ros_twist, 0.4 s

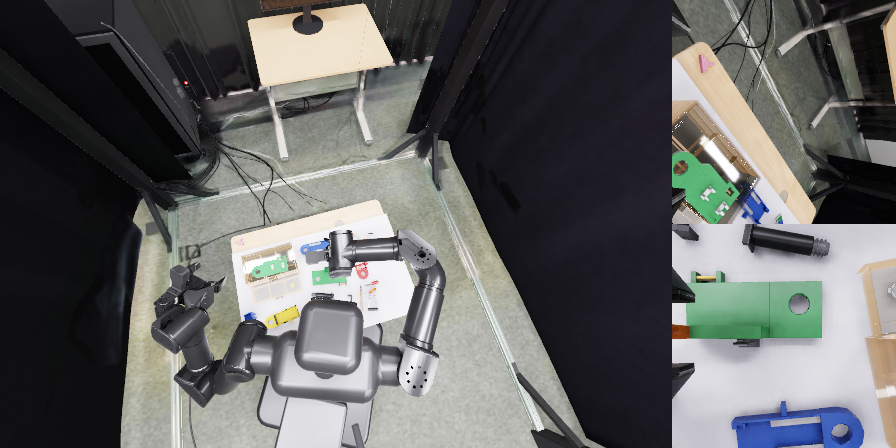R 352 -9 135, 0 0 -100, 98 19 0, 44. L 257 444 304, 78 -28 -56, -34 -94 -1, 105. Camera 66 -6 1294, 38 2 -92, 8 -100 2

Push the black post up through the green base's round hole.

right_twist: {linear: {x: -0.011, y: 0.035, z: -0.039}, angular: {x: 0.00, y: 0.00, z: 0.00}}
right_gripper: {position: 0.026}
left_twist: {linear: {x: 0.000, y: 0.000, z: 0.000}, angular: {x: 0.00, y: 0.00, z: 0.00}}
left_gripper: {position: 0.105}
